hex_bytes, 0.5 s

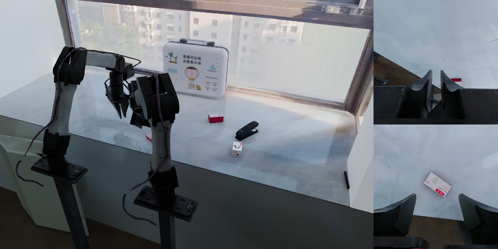R -151 716 1075, 16 72 67, 96 4 -27, 86. L -298 729 1197, -4 100 -5, 85 6 53, 16. Camera 794, 0 55 84, 100 0 0

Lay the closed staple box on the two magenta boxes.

87976C8074F077EB5B0008017FB809800800800D0C
